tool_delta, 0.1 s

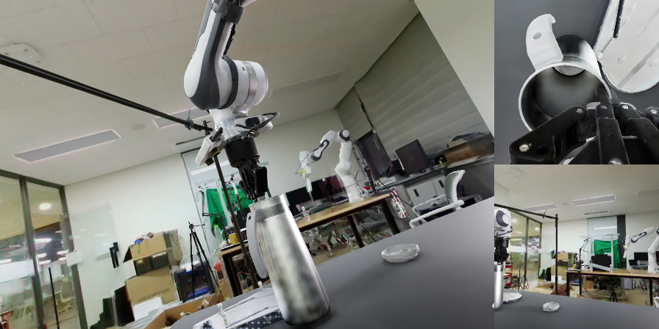R 42 -18 559, 1 100 -1, -33 1 94, 5. Camera 207, 7 -22 97, 95 32 0

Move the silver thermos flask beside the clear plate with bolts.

R500510505499500500495
